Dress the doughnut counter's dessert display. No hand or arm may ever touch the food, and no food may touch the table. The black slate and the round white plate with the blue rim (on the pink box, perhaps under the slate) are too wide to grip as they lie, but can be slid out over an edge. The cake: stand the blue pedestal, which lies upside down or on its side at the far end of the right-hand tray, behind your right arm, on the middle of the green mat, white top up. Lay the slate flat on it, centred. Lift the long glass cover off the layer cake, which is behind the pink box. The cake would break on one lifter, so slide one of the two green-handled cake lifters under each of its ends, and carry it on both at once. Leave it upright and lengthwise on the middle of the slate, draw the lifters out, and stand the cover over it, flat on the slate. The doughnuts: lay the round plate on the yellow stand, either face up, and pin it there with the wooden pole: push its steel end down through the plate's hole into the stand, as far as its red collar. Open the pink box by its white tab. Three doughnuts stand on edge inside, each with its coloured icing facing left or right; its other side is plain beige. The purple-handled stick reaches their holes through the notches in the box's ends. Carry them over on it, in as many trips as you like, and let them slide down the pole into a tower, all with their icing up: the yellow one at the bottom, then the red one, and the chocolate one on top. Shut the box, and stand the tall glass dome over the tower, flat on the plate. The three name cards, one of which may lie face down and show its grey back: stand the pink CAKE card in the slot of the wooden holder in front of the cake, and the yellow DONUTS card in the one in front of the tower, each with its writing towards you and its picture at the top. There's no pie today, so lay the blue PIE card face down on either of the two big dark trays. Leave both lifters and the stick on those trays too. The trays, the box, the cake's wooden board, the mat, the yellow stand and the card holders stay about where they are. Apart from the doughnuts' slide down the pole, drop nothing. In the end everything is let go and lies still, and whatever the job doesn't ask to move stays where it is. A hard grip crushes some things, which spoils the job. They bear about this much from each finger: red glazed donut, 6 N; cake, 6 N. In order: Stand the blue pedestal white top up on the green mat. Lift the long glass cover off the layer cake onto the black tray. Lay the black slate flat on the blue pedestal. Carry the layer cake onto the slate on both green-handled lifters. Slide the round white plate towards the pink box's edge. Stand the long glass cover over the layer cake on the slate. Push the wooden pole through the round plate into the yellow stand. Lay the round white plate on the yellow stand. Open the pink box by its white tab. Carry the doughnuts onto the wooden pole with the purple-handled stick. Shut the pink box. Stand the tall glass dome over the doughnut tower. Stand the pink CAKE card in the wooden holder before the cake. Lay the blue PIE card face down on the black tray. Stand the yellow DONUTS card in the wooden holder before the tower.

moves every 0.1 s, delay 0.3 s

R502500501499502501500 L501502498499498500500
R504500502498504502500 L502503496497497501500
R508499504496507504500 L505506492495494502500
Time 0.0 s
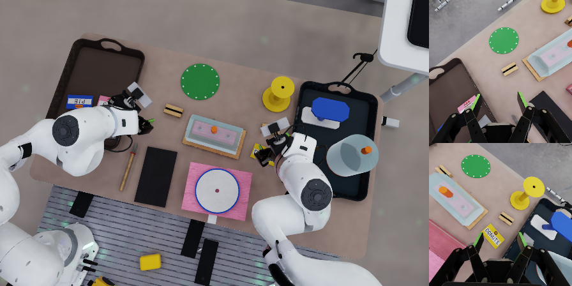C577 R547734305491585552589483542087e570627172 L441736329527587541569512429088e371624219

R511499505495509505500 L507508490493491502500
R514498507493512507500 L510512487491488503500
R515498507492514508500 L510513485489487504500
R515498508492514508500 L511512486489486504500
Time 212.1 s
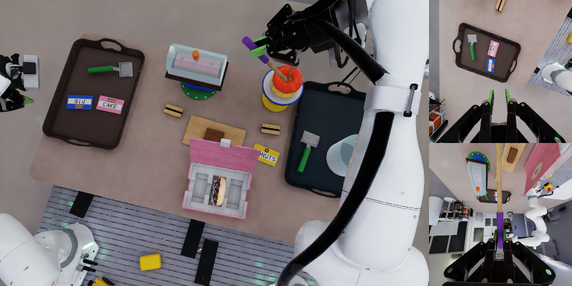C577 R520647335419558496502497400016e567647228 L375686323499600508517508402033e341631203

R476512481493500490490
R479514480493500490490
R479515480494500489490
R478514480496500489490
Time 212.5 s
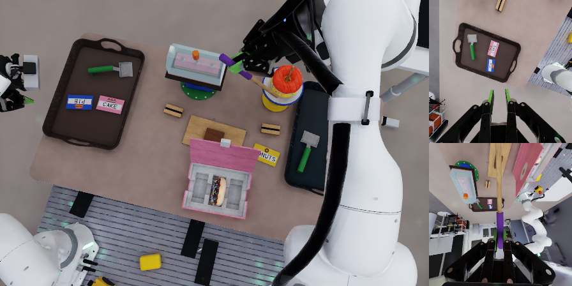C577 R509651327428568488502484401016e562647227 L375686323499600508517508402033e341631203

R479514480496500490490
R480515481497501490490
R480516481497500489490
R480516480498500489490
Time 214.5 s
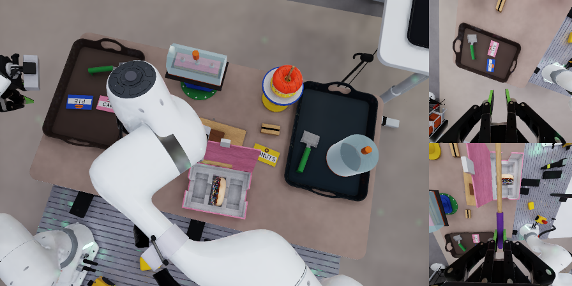C577 R465685283494599490484489402016e542636200 L375686323499600508517508402033e341631203

R481524495502500498490
R479524499
R477525500
R477524499
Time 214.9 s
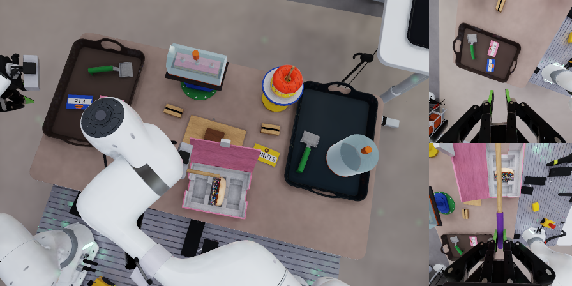C577 R458696278500600496483496401016e540636197 L375686323499600508517508402033e341631203

R478523499
R477523498
R476524499
R476524499
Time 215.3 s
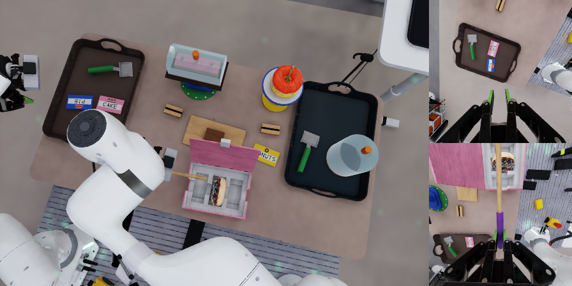C577 R448706278501600496483496401016e534640198 L375686323499600508517508402033e341631203

R477524499
R478524499
R479525500
R481526501
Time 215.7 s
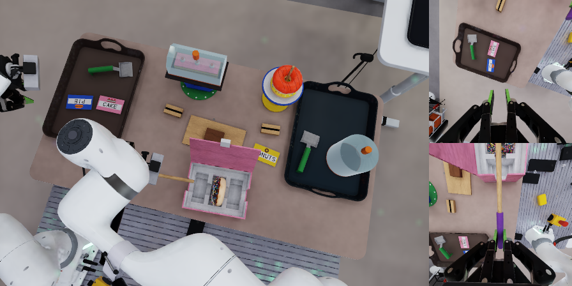C577 R439717277501600496483496401016e527645200 L375686323499600508517508402033e341631203

R483528502
R488529502
R491530502
R496528501
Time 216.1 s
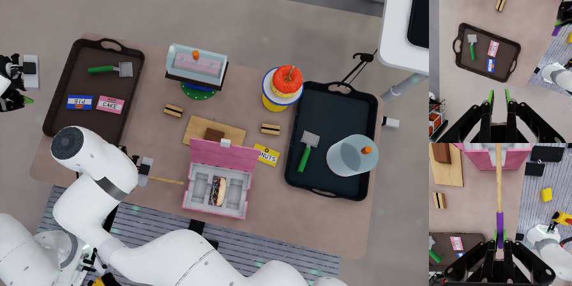C577 R431727276501600496483497401016e521650201 L375686323499600508517508402033e341631203

R499524500
R501519500
R500509500
R500508500
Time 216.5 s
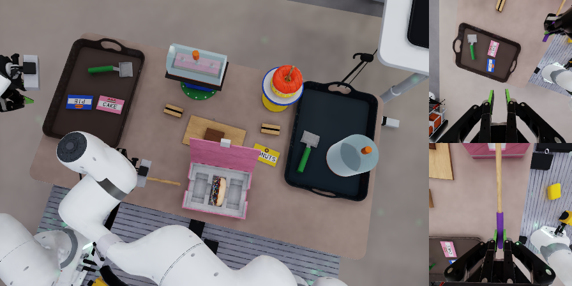C577 R428740277501600496483497402016e516655203 L375686323499600508517508402033e341631203

R501509499
R502512500
R502510500
R501506499
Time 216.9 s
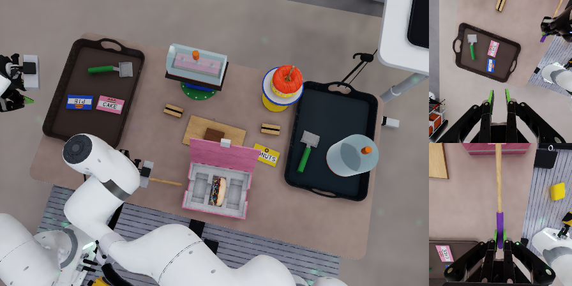C577 R428745277501600496483496402016e516655203 L375686323499600508517508402033e341631203

R501504499
R501505499
R501506500
R501506500
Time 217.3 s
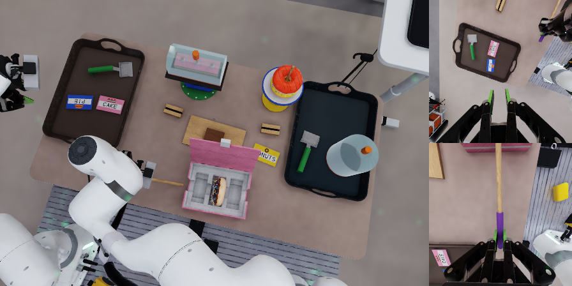C577 R429749277501600496483496402016e516655203 L375686323499600508517508402033e341631203

R500503500
Re497500495
Re497500495
hold
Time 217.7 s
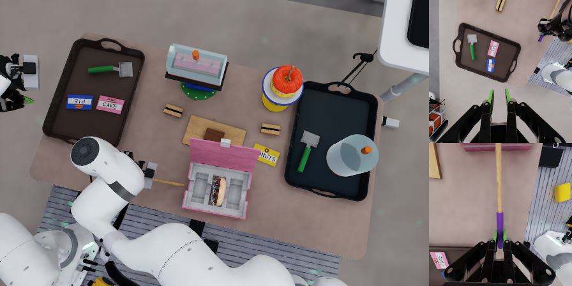C577 R429751277501600496483496402016e515655203 L375686323499600508517508402033e341631203

hold
hold
hold
hold
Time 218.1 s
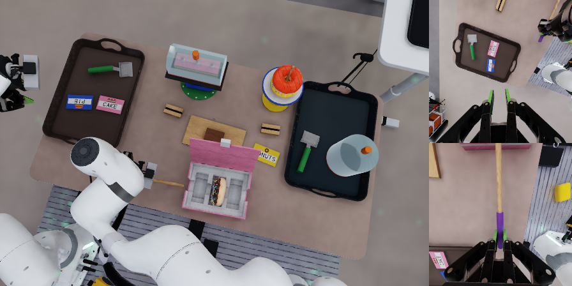C577 R429751277501600496483496401016e515656202 L375686323499600508517508402033e341631203

hold
hold
hold
hold
R502499499
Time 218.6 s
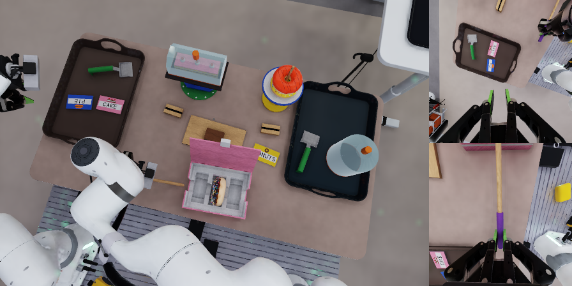C577 R429751277501600496484497401016e515655202 L375686323499600508517508402033e341631203

R504499499
R509498498
R513498498
R518498497
R520499496
R522499495
R522499495
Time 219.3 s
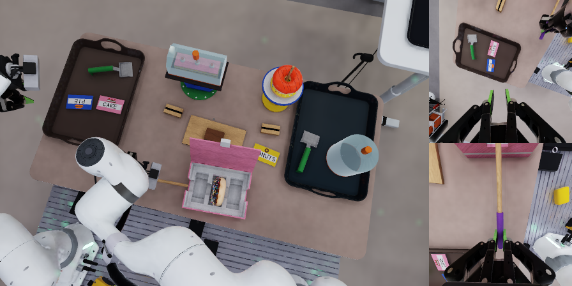C577 R433750276501600496483496401016e517653201 L375686323499600508517508402033e341631203

R522500495
R522500495
R522500495
R522499495
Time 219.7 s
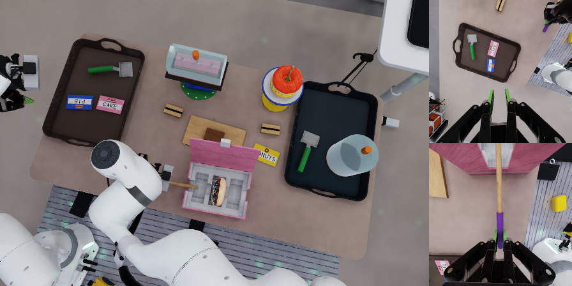C577 R442750275501600496483496401016e523647198 L375686323499600508517508402033e341631203

R522499495
R522499495
R522500495
R522500495
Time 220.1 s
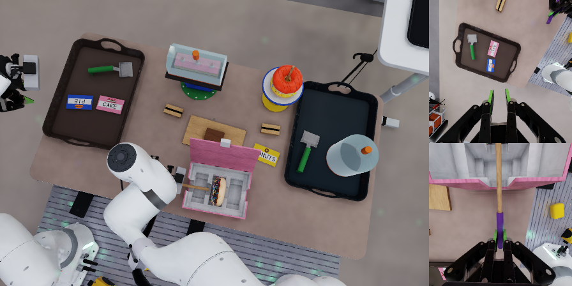C577 R452750273501600496483496401016e529642196 L375686323499600508517508402033e341631203

R520500496
R517499496
R511499497
R507499498
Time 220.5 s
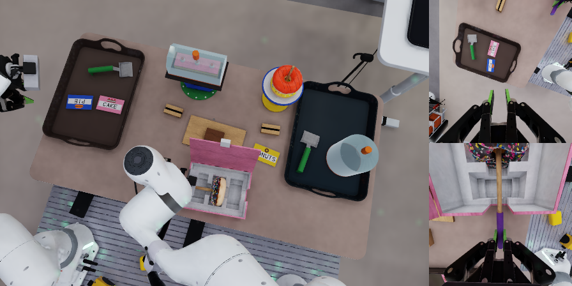C577 R461750271501600496483496401016e535638195 L375686323499600508517508402033e341631203

R502498499
R500496500
R498488500
R499482500
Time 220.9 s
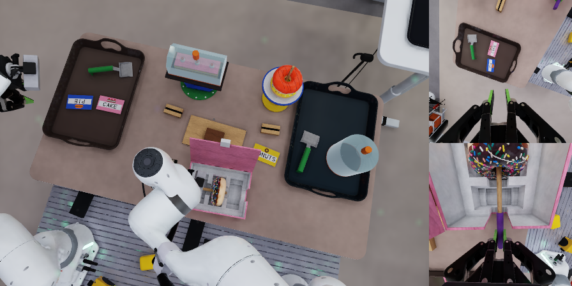C577 R465750271501600496483496401016e539636194 L375686323499600508517508402033e341631203

R500472499
R500467499
R500461499499500497490
R501459499499500496490
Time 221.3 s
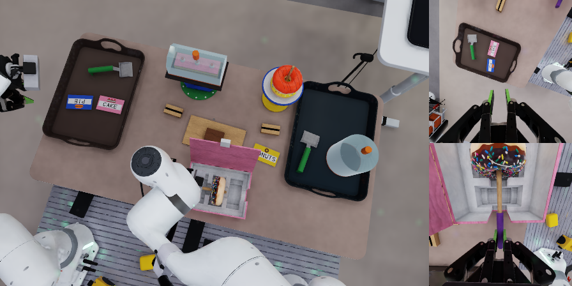C577 R465745271501600496484497401016e541635194 L375686323499600508517508402033e341631203

R500461500500501496490
R501465500500501496490
R501475500499500496490
R500483500
